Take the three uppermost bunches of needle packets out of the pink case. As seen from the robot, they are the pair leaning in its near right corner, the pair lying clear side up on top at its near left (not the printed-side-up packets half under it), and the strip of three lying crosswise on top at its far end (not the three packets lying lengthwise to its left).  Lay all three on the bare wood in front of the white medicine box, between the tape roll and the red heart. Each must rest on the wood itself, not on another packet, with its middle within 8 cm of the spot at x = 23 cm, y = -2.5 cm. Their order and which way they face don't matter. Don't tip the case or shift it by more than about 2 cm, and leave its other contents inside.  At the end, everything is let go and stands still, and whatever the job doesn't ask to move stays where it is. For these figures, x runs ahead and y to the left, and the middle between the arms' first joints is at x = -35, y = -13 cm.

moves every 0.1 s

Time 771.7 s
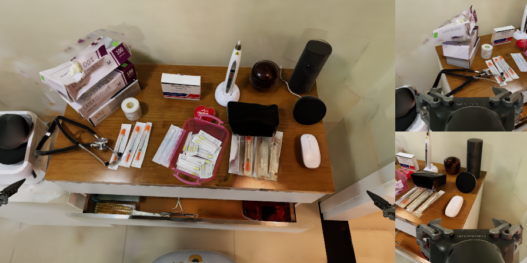C564 R616677300468561573593505538103e613637159 L388674301532558575592501460102e390640160

L504501501500502502500
L508501503500505504500
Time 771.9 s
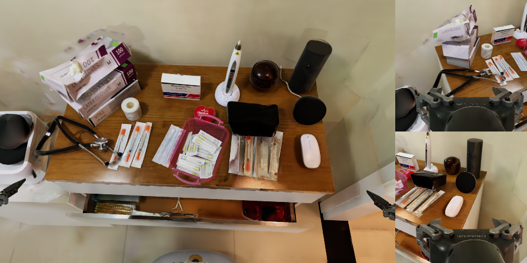C564 R616677300468561573593505538102e613637159 L388674302533558574591502458102e389639160

L519502506500511508500e487475505
L525503509501514511500e483469509
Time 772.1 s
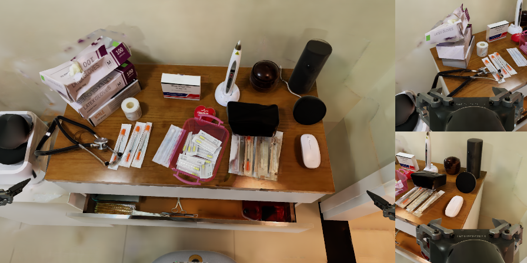C564 R616677300468561573593505538102e613637159 L392675303535560572587508451102e387635162

L534505511501519514500
L539506513501522517500
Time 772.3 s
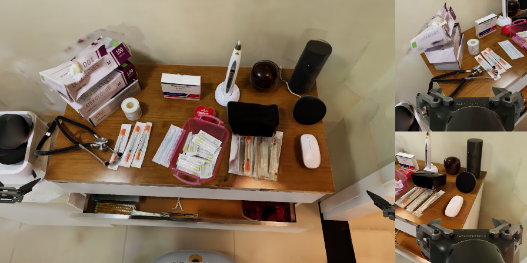C564 R616677300468561573593505538102e613637159 L399676306538563567578518440102e382630165

L544505514501524518500
L545505513501524518500
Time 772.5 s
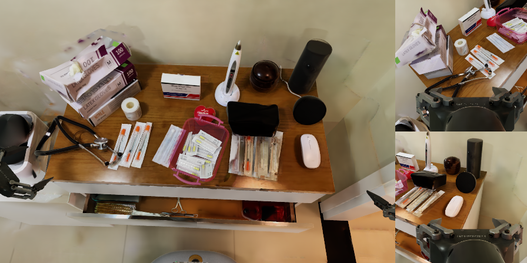C564 R616677300468561573593505538102e613637159 L407677309540568562563528428102e377628172

L545505513501525518500
L544505513502525518500
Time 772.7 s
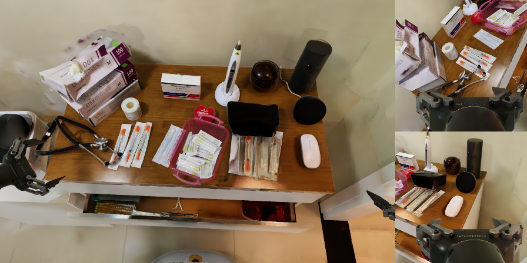C564 R616677300468561573593505538102e613637159 L416678311540573555545536419102e371626181

L544504513503526517500e474500549
L544504512503526516500e476503554
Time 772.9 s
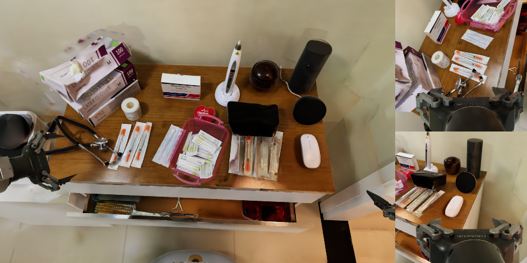C564 R616677300468561573593505538102e613637159 L424679314541577549525543413102e366625191

L544503514503526515495
L544503513503526515495
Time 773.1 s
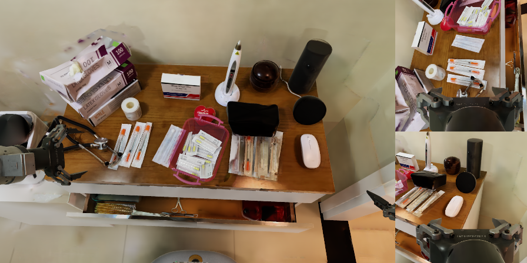C564 R616677300468561573593505538102e613637159 L433680317541580543503546411100e362625203

L543503512504527514500
L542503511504527513500
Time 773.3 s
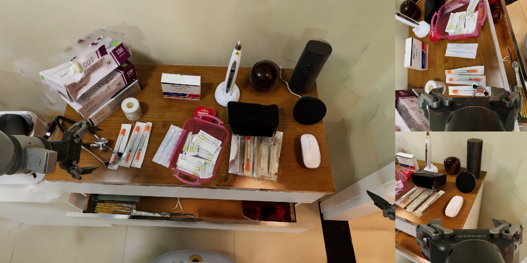C564 R616677300468561573593505538102e613637159 L442681319540583538481548414097e360623217

L541503512504527513500
L541502513505527513500
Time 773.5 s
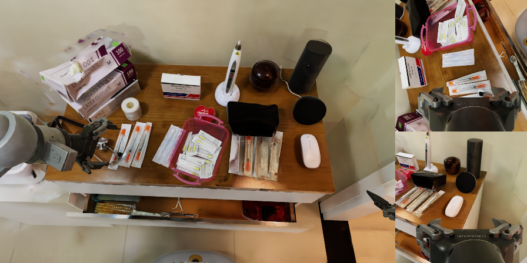C564 R616677300468561573593505538102e613637159 L451682321539586533460548422097e360622230

L540503513505527512500
L539503513505527512500
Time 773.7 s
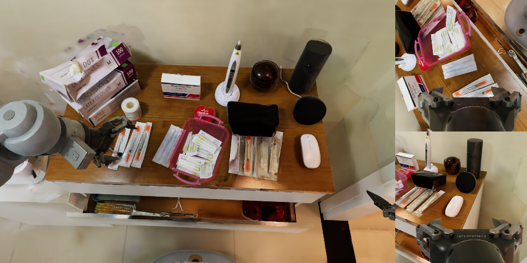C564 R616677300468561573593505538102e613637159 L459683323538588528441546434097e362621243

L538504513505527512500
L539506512504527511500
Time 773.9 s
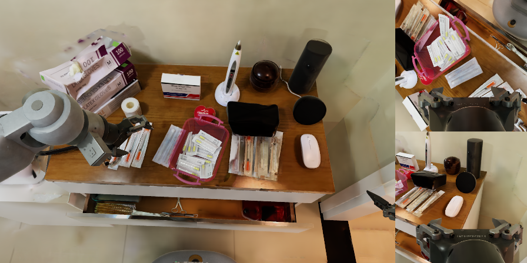C564 R616677300468561573593505538102e613637159 L467684325535590524425543449097e366619256

L538507512504527511500e526482557
L537508513505528511500e530480553
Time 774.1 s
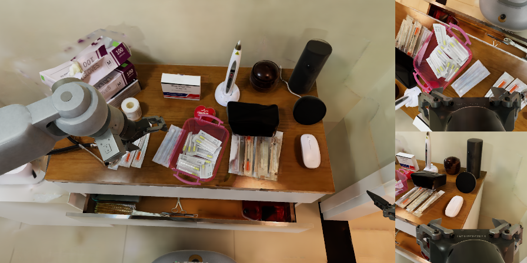C564 R616677300468561573593505538102e613637159 L475685327533592520413538468097e372616268

L536509513505528511495
L536510512504527511495
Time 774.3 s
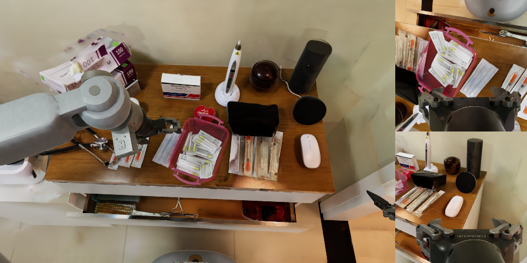C564 R616677300468561573593505538102e613637159 L483687329529594517406531488095e379613278

L535511512505528511500
L535512512505528510500
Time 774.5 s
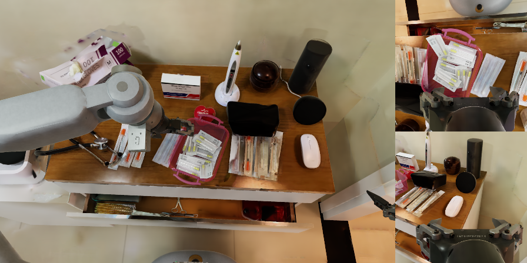C564 R616677300468561573593505538102e613637159 L490689331525596515403524510093e387611286

L535513510504528510500e543487536
L535513511504527510500e545486533
